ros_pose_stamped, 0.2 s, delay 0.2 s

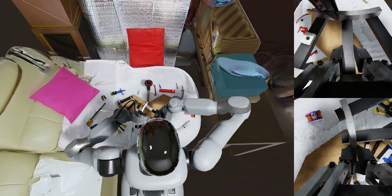R 364 -35 235, 9 40 -91, 27 87 41, 12. L 364 42 242, 26 -51 -82, -81 35 -47, 22. Camera -80 34 1396, 47 -1 -88, -2 -100 -1
right_pose: {position: {x: 0.3642, y: -0.0353, z: 0.2351}, orientation: {x: 0.146, y: 0.966, z: 0.211, w: 0.017}}
right_gripper: {position: 0.0124}
left_pose: {position: {x: 0.3640, y: 0.0418, z: 0.2423}, orientation: {x: 0.484, y: -0.822, z: 0.298, w: 0.019}}
left_gripper: {position: 0.0219}

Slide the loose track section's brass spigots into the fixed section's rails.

right_pose: {position: {x: 0.3641, y: -0.0353, z: 0.2351}, orientation: {x: 0.146, y: 0.966, z: 0.211, w: 0.017}}
right_gripper: {position: 0.0257}
left_pose: {position: {x: 0.3648, y: 0.0433, z: 0.2421}, orientation: {x: 0.484, y: -0.822, z: 0.298, w: 0.019}}
left_gripper: {position: 0.0000}
